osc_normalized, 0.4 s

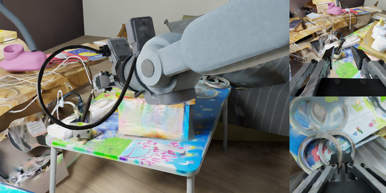R 427 -388 24, 34 25 -91, 83 -53 17, 10. L 598 207 182, 67 -62 -41, -68 -73 0, 38. Camera 296 880 457, 27 -88 -38, -96 -29 1

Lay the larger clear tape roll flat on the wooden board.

[-0.001, -0.004, 0.359, -0.002, 0.001, 0.002, 1.00, 0.000, 0.000, 0.000, 0.000, 0.000, 0.000, 0.24]
